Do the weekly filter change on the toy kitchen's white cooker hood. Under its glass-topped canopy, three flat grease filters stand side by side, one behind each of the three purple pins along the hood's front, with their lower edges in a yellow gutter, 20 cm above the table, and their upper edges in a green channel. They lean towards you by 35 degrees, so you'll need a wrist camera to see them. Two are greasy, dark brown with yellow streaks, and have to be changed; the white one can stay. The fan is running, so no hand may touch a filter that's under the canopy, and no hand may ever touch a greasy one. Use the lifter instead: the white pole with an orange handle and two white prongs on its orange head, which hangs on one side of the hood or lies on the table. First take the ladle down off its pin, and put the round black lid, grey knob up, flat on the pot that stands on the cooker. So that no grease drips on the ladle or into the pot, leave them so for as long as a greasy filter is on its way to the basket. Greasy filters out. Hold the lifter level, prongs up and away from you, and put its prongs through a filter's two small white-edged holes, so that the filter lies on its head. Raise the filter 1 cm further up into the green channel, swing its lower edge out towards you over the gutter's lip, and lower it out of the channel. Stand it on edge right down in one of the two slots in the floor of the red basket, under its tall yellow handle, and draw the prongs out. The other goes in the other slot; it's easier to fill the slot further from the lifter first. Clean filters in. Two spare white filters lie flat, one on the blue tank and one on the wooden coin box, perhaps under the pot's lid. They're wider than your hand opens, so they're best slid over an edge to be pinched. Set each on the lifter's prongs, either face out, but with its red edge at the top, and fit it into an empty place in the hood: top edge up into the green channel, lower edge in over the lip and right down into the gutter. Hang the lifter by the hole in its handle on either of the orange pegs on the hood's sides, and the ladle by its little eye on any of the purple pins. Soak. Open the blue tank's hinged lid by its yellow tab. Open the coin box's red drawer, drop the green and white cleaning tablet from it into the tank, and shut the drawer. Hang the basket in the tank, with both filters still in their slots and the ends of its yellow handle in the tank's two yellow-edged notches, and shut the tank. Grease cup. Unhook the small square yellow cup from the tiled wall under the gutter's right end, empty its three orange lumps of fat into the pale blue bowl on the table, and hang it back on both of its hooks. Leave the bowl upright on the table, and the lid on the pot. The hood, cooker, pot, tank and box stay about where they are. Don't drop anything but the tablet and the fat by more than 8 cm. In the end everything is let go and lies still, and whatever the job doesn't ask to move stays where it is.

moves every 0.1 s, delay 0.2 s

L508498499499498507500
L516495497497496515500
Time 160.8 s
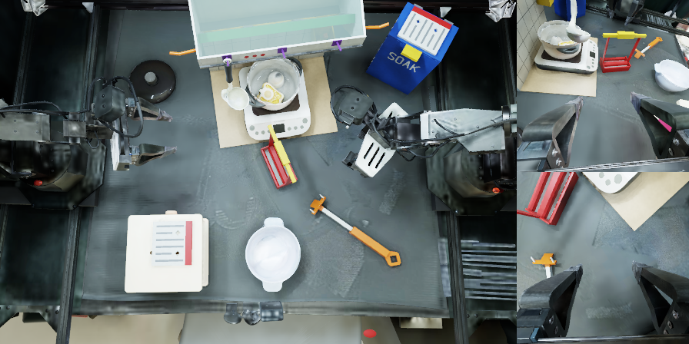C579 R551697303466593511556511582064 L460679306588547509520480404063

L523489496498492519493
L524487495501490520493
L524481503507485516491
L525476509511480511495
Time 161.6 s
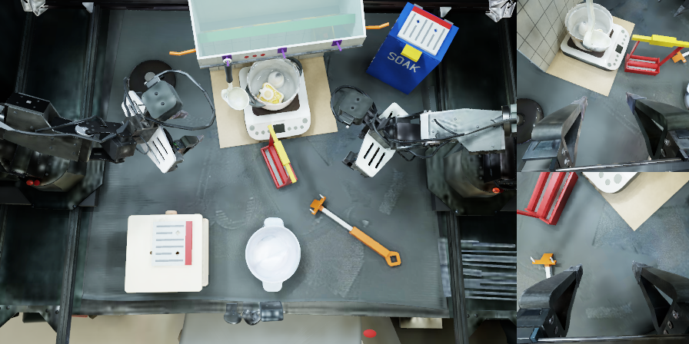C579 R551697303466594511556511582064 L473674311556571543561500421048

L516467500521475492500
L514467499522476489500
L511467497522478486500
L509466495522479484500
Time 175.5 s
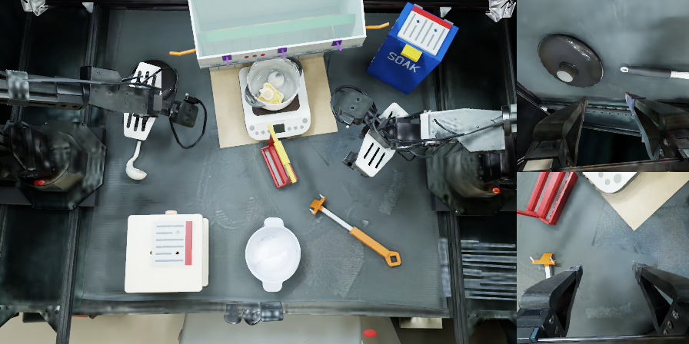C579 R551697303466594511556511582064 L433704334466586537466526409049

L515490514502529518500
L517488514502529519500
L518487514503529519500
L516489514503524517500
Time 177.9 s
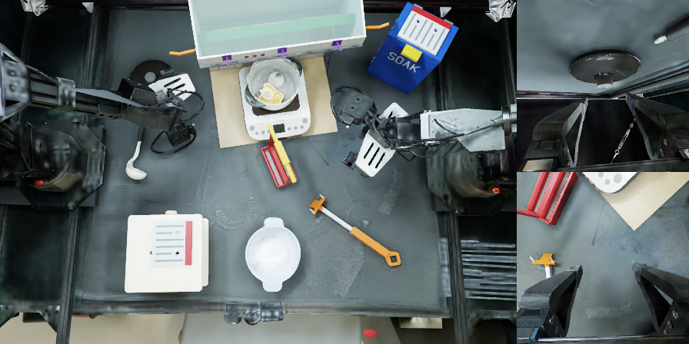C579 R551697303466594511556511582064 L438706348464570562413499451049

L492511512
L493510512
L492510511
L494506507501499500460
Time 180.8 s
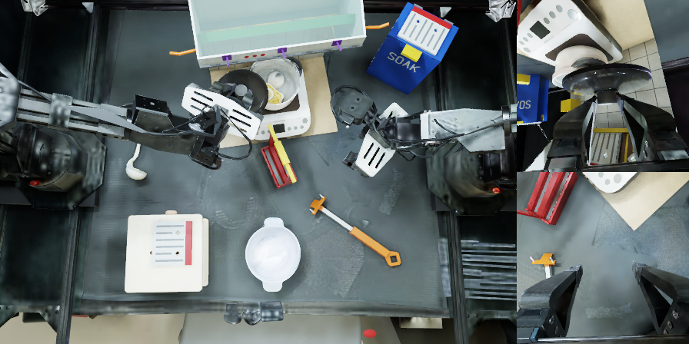C579 R551697303466594511556511582064 L496683334529570565409499542023

L527495519500500497490
L524494516500500497490
L522492516501499497490
L521491516501499497490
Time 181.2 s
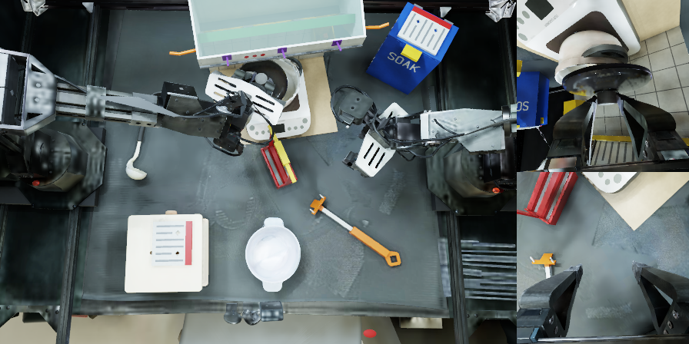C579 R551697303466594511556511582064 L504685340529571564409499542023

L514491512501499497490
L508489508501499497490
L503493504
L500495502500500499490
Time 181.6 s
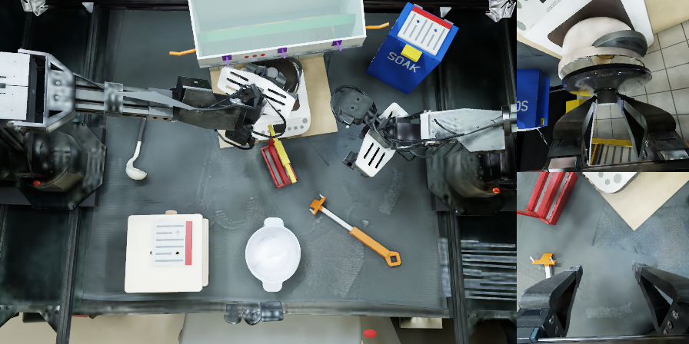C579 R551697303466594511556511582064 L508686343529570565409499542023

L500495501
L500494502
L500494503
L501493502
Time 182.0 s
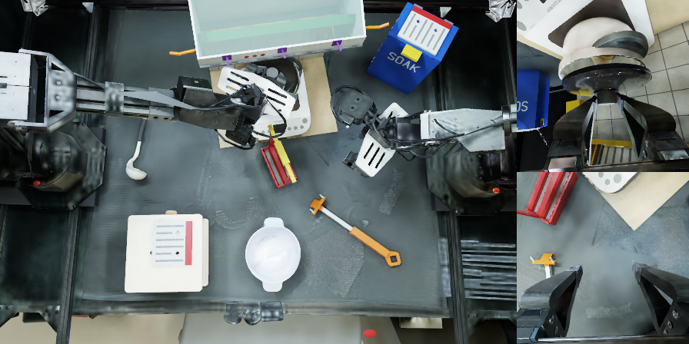C579 R551697303466594511556511582064 L508686343529571565409499542023

L501493502
L500493503
L501493503
L501493502
L501494502
L505490502497500497490
L509485502493501494490
L511488503492501494490
L511491504492500494490
L506497504495499496490
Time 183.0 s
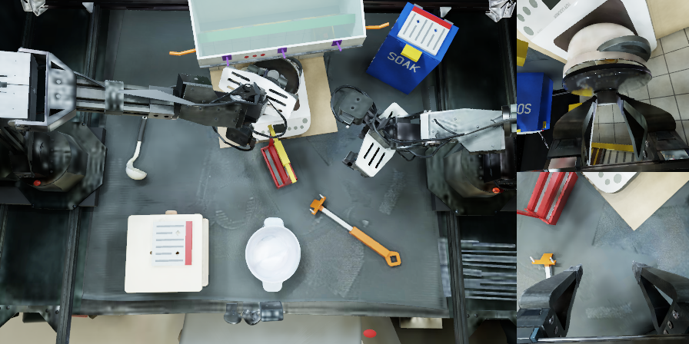C579 R551697303466594511556511582064 L510688342531575559410503543023

L501503505498499498490
L500501507501499498490
L499500509503499499490
L498500507506499500490
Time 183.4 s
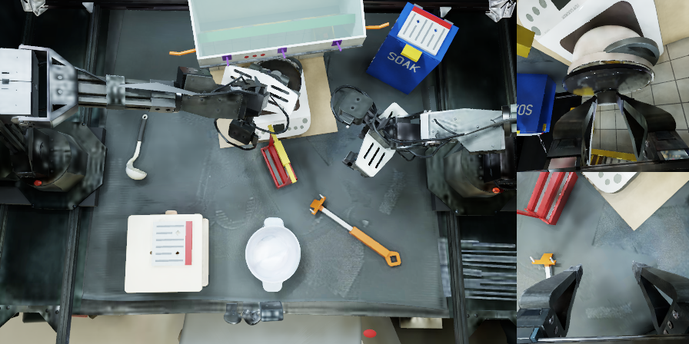C579 R551697303466594511556511582064 L511689342532576556410506543023

L499499505507500501490
L499499504509500502490
L499499503510500502490
L498497503507500501490
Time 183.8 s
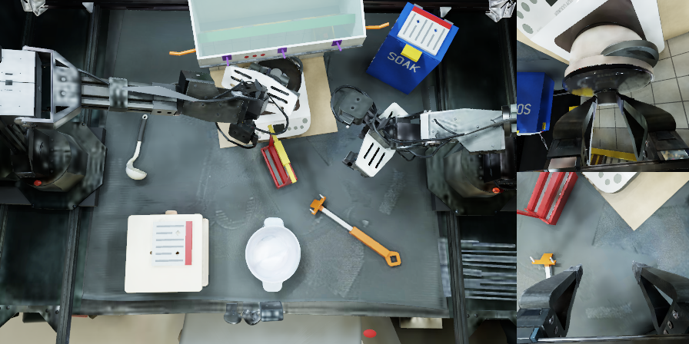C579 R551697303466594511556511582064 L511689344532572562410502544023

L497495502503500500490
L497496501
L496496501
L498493505499498498490
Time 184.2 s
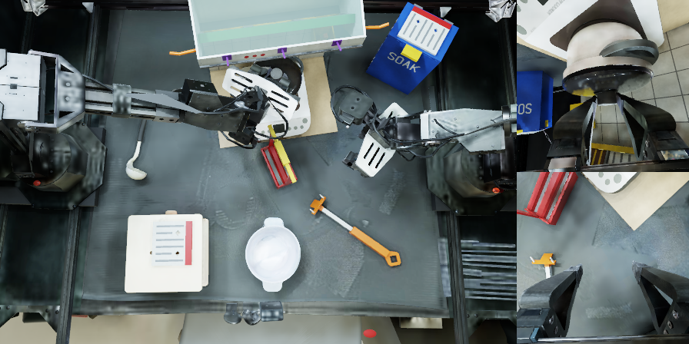C579 R551697303466594511556511582064 L511689344532569566411499545023

L500493508498498497490
L500492507498498498490
L500491508499498498490
L500492506500498498519
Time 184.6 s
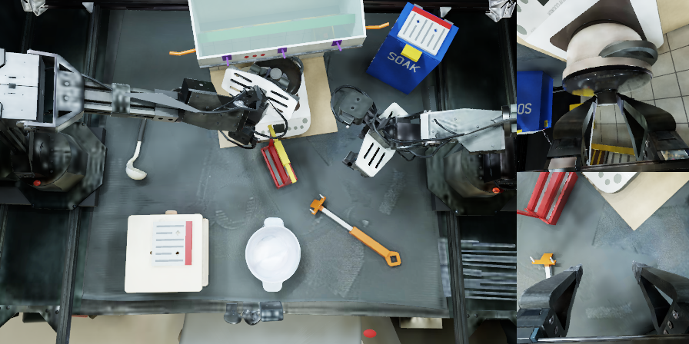C579 R551697303466594511556511582064 L511689344532569565410500544023

L500491506500498498519
L500492505500499498516
L501491506
L501491505
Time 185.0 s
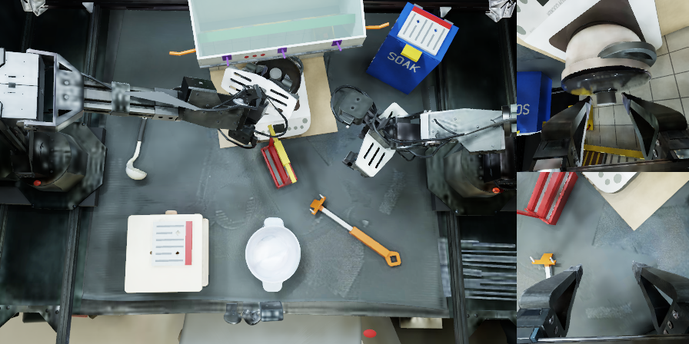C579 R551697303466594511556511582064 L510690344531570564410500543041

L501491504
L501491505
L496488496501500499500
L492485487501500500500
L489479480
